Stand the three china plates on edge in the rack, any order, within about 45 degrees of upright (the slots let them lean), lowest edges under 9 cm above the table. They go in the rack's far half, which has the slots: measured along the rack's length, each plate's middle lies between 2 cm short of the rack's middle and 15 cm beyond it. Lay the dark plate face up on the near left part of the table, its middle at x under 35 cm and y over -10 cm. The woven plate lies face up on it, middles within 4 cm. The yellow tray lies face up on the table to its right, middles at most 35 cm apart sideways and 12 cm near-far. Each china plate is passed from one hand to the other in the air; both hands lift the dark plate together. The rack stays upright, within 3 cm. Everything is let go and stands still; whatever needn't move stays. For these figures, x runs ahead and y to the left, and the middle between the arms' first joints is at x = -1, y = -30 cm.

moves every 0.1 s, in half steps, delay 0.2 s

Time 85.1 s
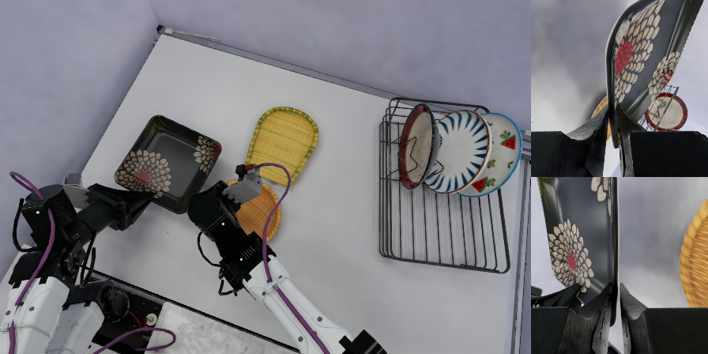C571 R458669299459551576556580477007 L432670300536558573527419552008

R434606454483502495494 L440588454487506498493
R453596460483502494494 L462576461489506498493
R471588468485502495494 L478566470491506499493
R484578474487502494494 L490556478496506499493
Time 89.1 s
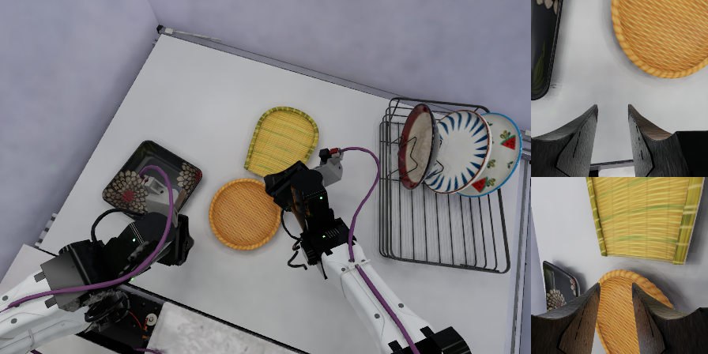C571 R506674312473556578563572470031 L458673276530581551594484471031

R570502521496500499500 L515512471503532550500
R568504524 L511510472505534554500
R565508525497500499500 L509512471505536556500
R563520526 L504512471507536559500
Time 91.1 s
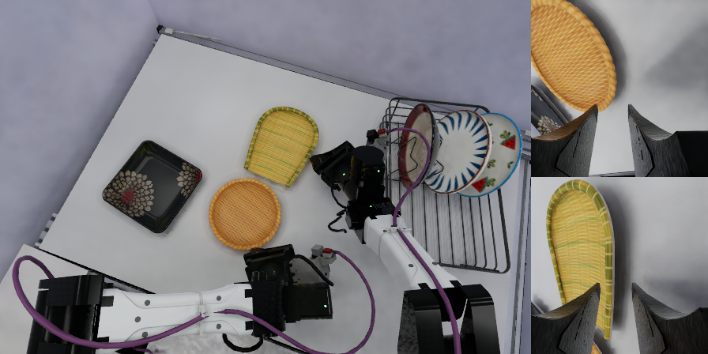C571 R533682328477556580564570469031 L498679267506583555525552419031

R499504496 L446506498505508537500
R499504496 L449510500503508537500
L449508500504506535500
L448506498503504533500
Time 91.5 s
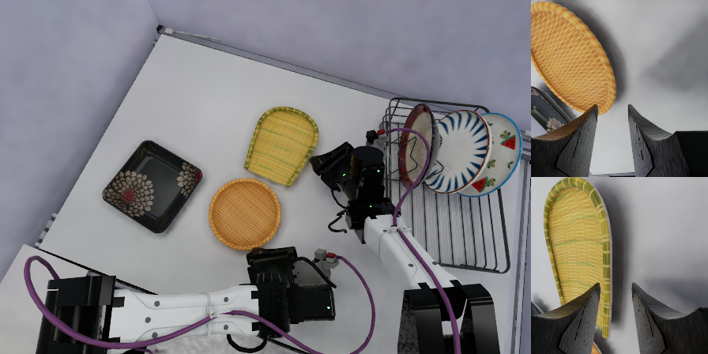C571 R533682327477557579564570469031 L498680267505583556521554418031

L450502497503502531500
L449500495502502529500
L447498496502500529500
L449498493502500529500
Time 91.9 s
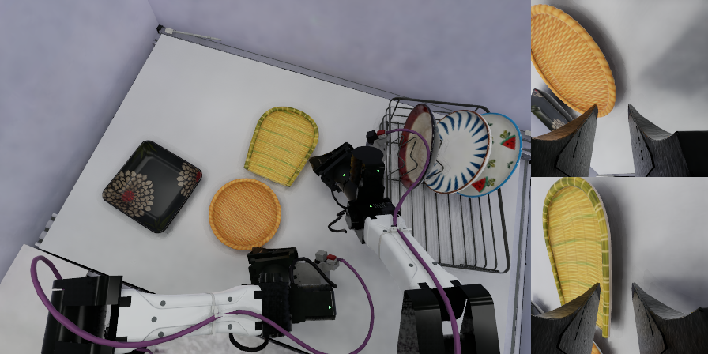C571 R533682327477557579564570468031 L498681268504583556517555418031

L449498493502500529500
L449496495501500527500
L453494494501500525500
L457492494501500521500
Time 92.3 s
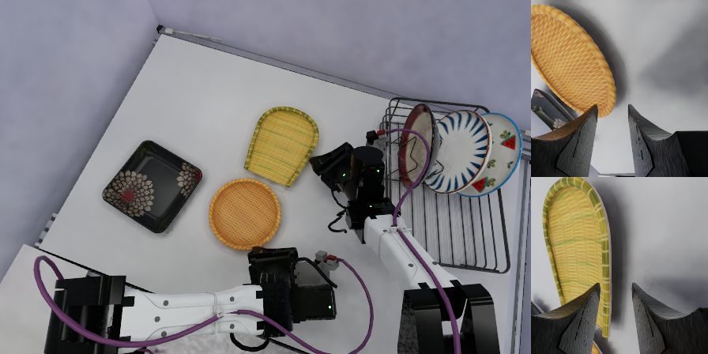C571 R533682327477557579564570468031 L497682268502582557516556419031

L464492494500500517500
L471494496500498513500
L478496497500498511500
L485496499500498506500
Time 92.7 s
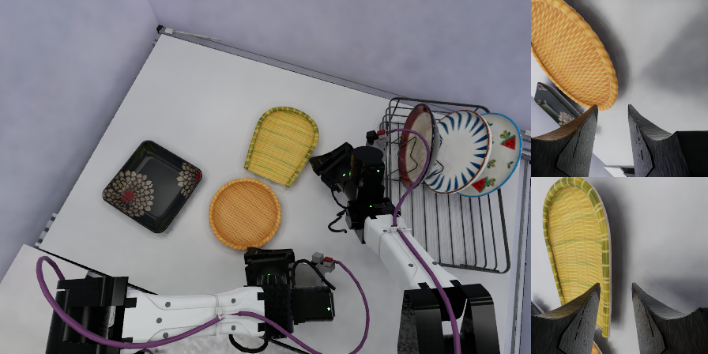C571 R533682327477557579564570468031 L494681268497582557511557419031

L491498499
hold
hold
hold
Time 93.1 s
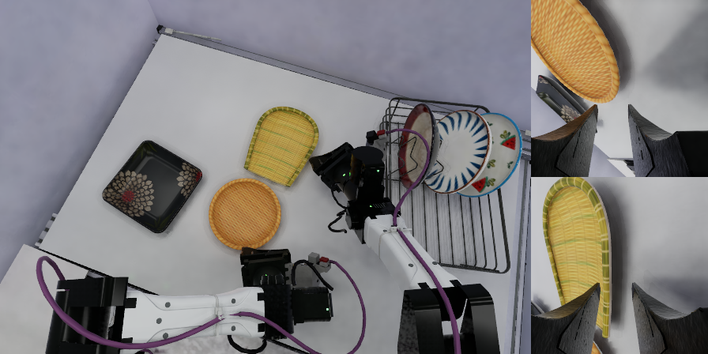C571 R533682327477557579564570468031 L491681267493582557510558419031

hold
L503520509
L502542518
L502540518
L497536516
L496524512
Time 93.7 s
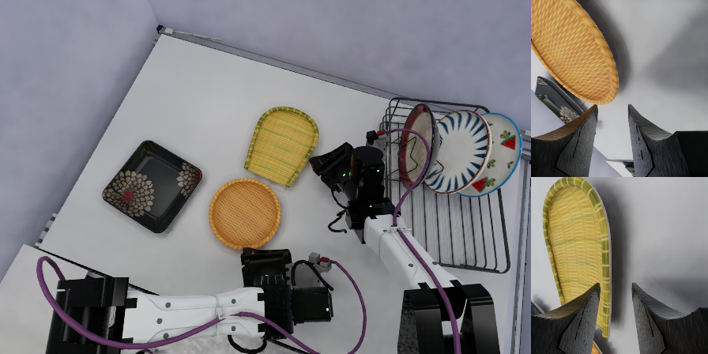C571 R533682327477557579564570468031 L492682268495582558511558419031

L498516511
R485508518502496499500 L495514510
R471516536502492499500 L495512508
R473514536502494499500 L499514509
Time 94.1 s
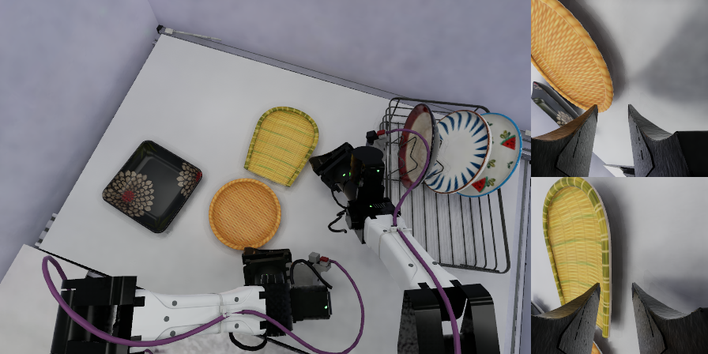C571 R533683327477557579564570468031 L492684268495582558511558419031

R475504526502494499500 L502516510502502499500
R482492509 L502520512
R488486509 L500520513
R490488508 L503518514
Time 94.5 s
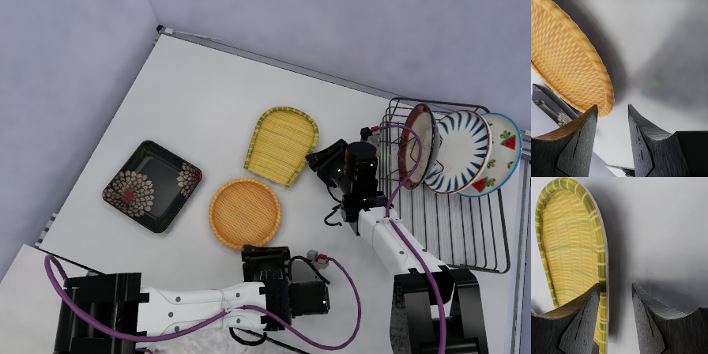C571 R531686331476558578564570468031 L492687270495581558510558419031

R489490506 L501518515
R489496510 L500518513
R489506510 L498518511500500500500
R490514514 L498512507
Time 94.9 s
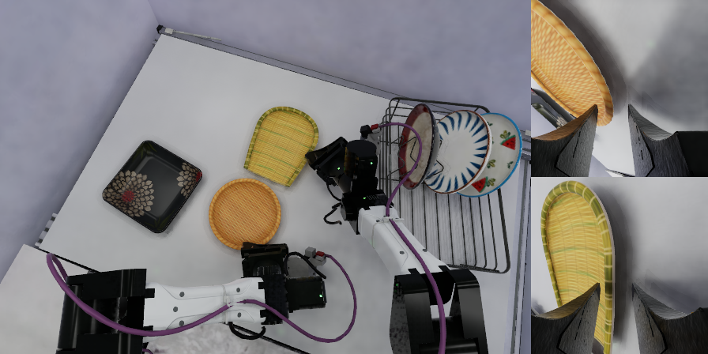C571 R530684332476557579564570469031 L491690272494581558510558419031

R495520515 L501508502
R495522515 L502504499500500500469
R494522517 L501504497498500501469
R492518518499500498491 L499504498498500501480
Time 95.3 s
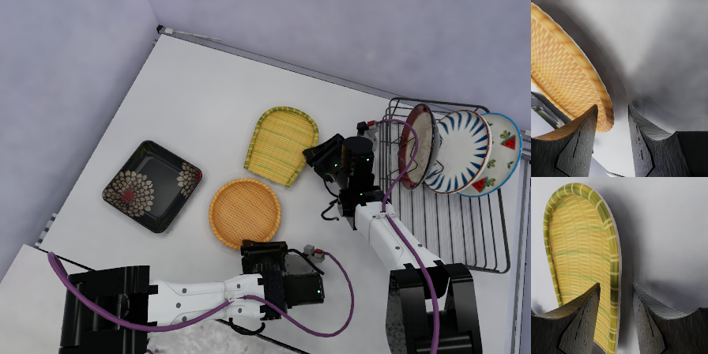C571 R529686335475556579564570470031 L491691273494581558510559420021

R492518520499500498491 L499504498498500501490
R496514512499500498493 L496482499498498501490
R500510506 L492460501498498501490
R503506501499500498477 L479448506
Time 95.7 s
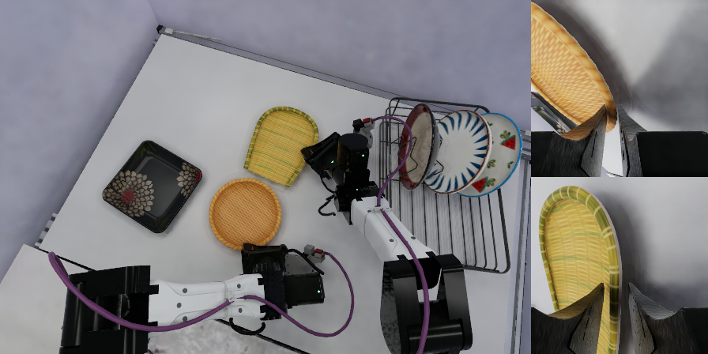C571 R527688337475556579565570471023 L491691273494581559510559420011

R503504501499500498477 L466438511
R503506501499502498486 L448436515
R510530488491502493491 L432440518499498496490
R510506486491502493491 L422452520499498498490
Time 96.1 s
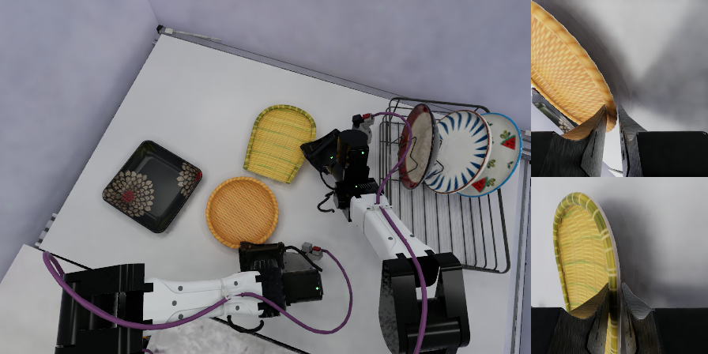C571 R526685340473553580563573474010 L488688275493581558510559420011

R510480486492502495491 L423462522
R509458484492502495491 L427470521499498498490
R508438480492502495491 L431472521
R503434467 L438472523500498494490
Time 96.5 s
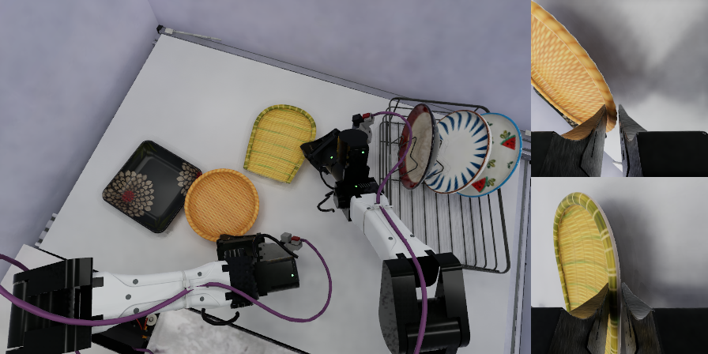C571 R526685339473554580563573473010 L476684278490581558511559420011

R496430461500500500491 L439474525499498492490
R487440447506500504491 L441474524499500492490
R479446437512500510491 L439478525499500492490
R474450435516500513491 L438478523500502494490
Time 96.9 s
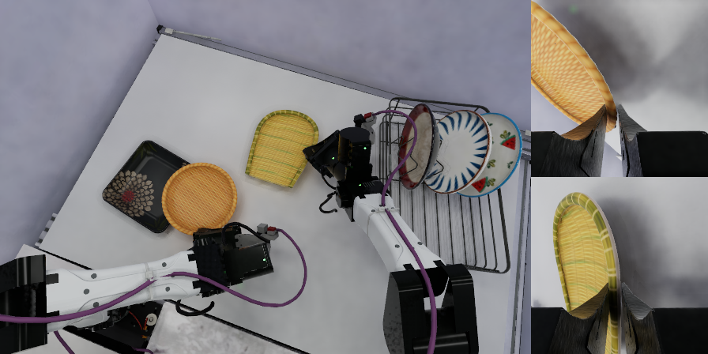C571 R528683334476560576566568468010 L463682281487581557513558420011

R471454438518500515491 L441478524502502493490
R470456441519500517491 L441480526502502493490
R470456441519500517491 L441482526502502493490
R470458441519500517491 L441482526500502494490
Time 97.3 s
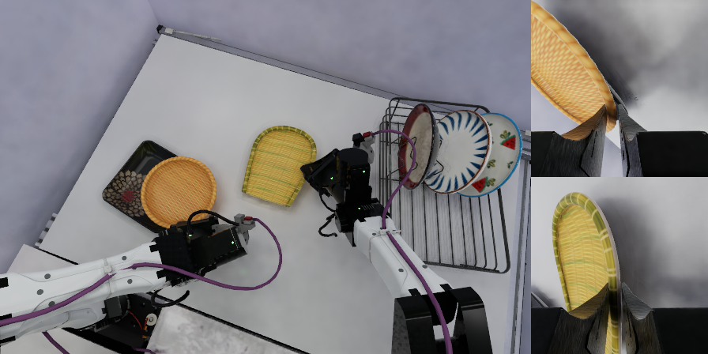C571 R525683322474560576565569468010 L451680285486582556515557419011

R469458445519502517491 L447484524500504494490
R476456464518502515491 L466486519500506494490
R479460472518502515491 L478490516502508495490
R482462479516502515491 L486496514502508495490
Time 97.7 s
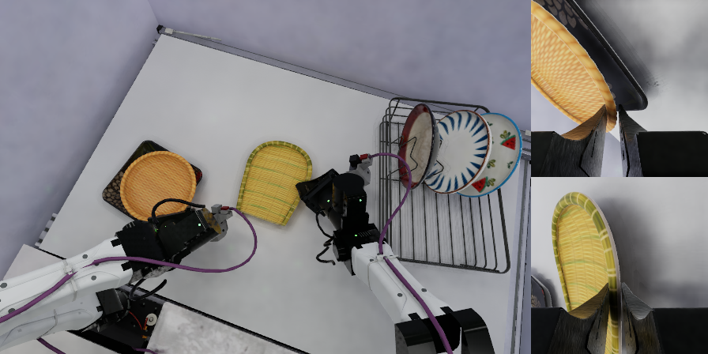C571 R522684310472558577563571470010 L439679289485582554518556419011

R484464478516502513491 L486498514502506493490
R486464484514502514491 L490496512504504492490
R486468490513500512491 L500498513505504490490
R487472494512500510491 L508502510505504492490
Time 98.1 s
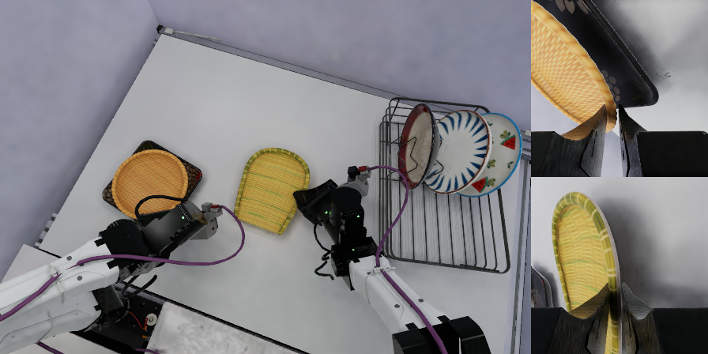C571 R521685306471555578562573471010 L434680290484583553516556418011

R488476496512500510491 L508506510505504490490
R487480494510500511491 L508506510505502490490
R489486493510500511491 L508506510505502490490
R490486495508500510491 L510502511505502490490
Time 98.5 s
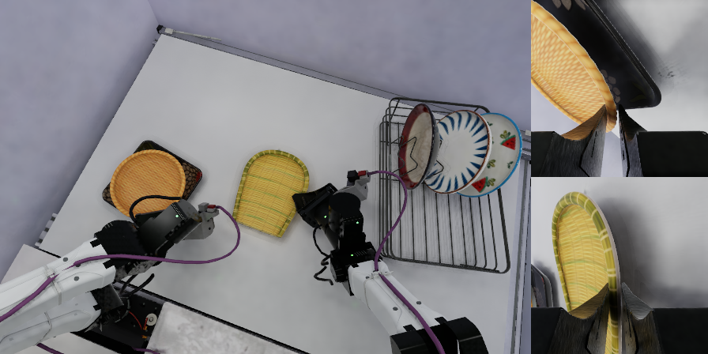C571 R520685305471554579561574472010 L433681290485583554515555418011

R489486498508500510491 L512498510507502489490
R489484500507498508491 L514494510507502491490
R489484500507498508491 L514492508505502492490
R489484500507498508491 L515490507505502492490
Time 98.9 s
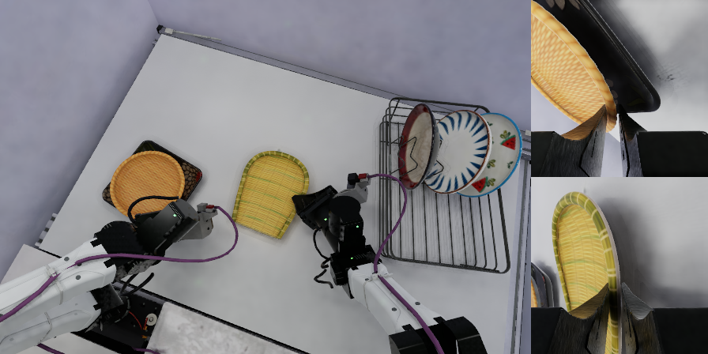C571 R520686304471553580560575472010 L432683290485583553515555418011

R489484500507498508491 L514490508505500492490
R490484502507500508491 L514490508505500492490
R492484503507500506491 L511492507504500492490
R493484505506500504491 L508494504502500495490
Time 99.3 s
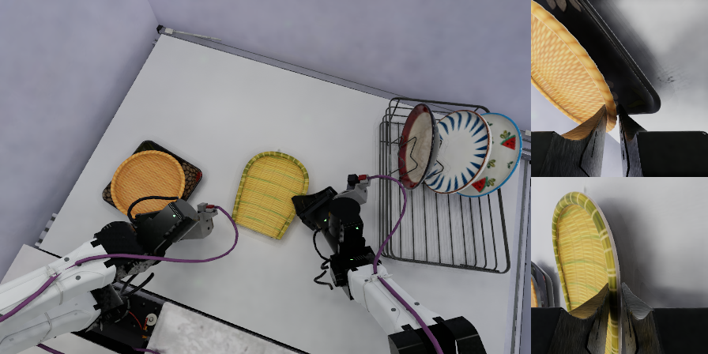C571 R520686304470552580559576473010 L433683291486583554516556419011

R496484508506500504491 L505496502
R498484507506500504491 L505496502
R498486507 L503498501
R499488504 L503498501
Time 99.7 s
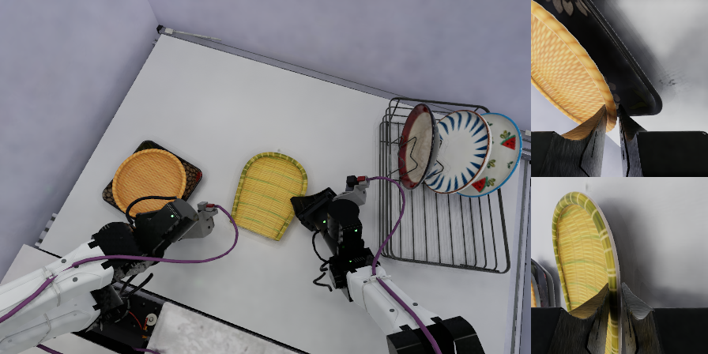C571 R519686304470551581559576474010 L434683291488583555517556419011

R501492504 L503498501
R501494502 L501498502
R503496501
R503498501 L501498502
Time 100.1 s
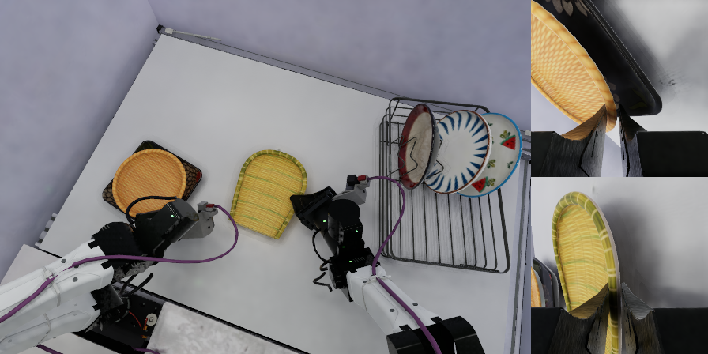C571 R519684304469549581558578475010 L434683291488583555517556419011

R503498501 L503498501
L503498501
hold
hold
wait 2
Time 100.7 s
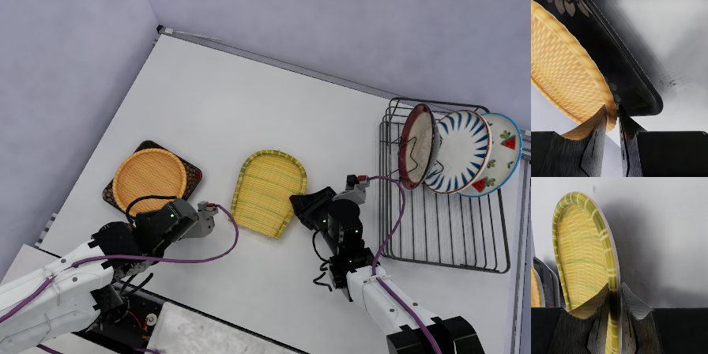C571 R519684304469549581558578475010 L434682291489582555517557419011

R500506500498500501491 L498512501
R500516500499500503491 L497524499499500498490
R500524500498500505491 L497534499
R499534498496500506491 L495546493497500497490
R501536497495500504491 L490542491
R504532494494500502491 L490532491
R506522498 L491520493
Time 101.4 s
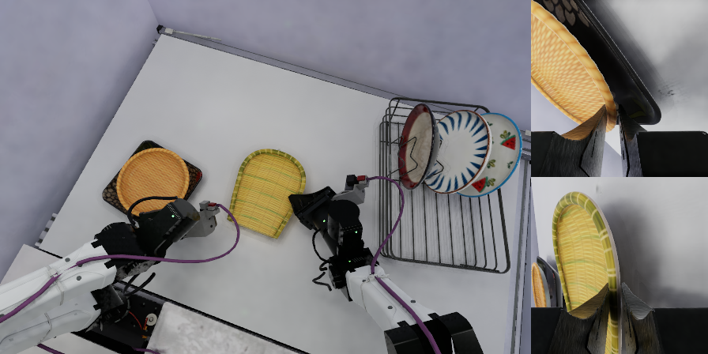C571 R518685305467548581556579476010 L435685292491582556519557420011

R504514501 L491518493
R504516501496502499519 L488518490497502503514
R506518498496502499519 L488518490496502506512
R511502479496502499529 L491496476496502506511
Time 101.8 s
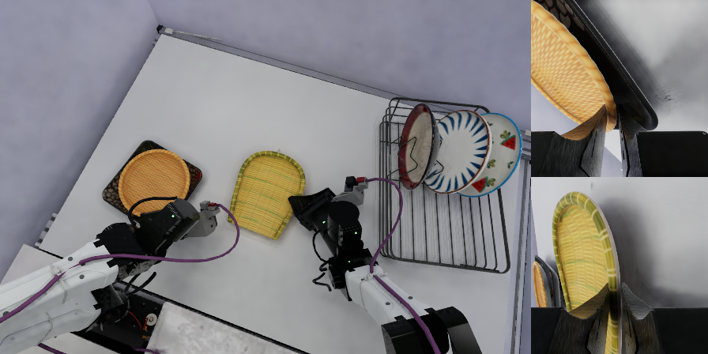C571 R518686304467548581556580476011 L436686292492582556520557420011

R521490458495500498514 L498470467
R527476439492500496509 L501446455
R527454435 L504428452
R526438437 L501410455501494502500
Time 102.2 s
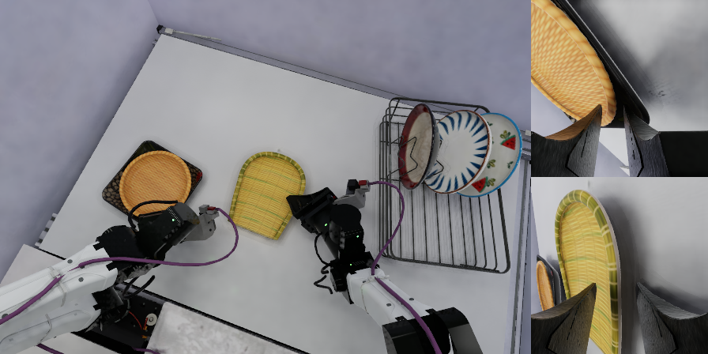C571 R520686301467548581554580475039 L435685289492583555517556419022

R524436438496498495500 L492404454499492504500
R525432433492498495500 L481392454498490507500
R524428432489498493500 L475382456497492510500
R518458444486498492500 L471412466497492510500
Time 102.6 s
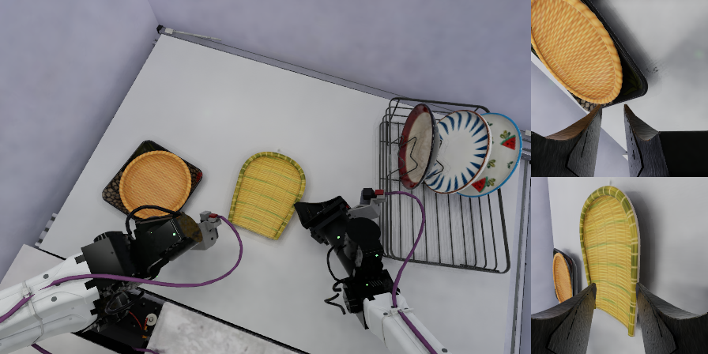C571 R523671294466543584552582478039 L440671284495582556518556419022

R512494457484498491500 L467450474498492511500
R508530469479498490500 L465484481496492512500
R506542476479498490500 L471492485498496511500
R506532483486498490500 L481492490498496507500
